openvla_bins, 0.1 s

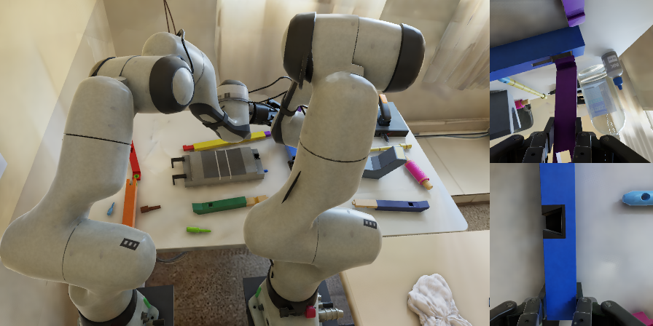R 202 53 1197, -7 67 74, 98 -10 19, 31. L 163 -162 1249, 87 4 49, -19 -89 41, 26. Camera 922, 7 -67 -74

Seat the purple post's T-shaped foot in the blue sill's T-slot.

128 128 128 128 128 128 0 128 128 128 128 128 128 0
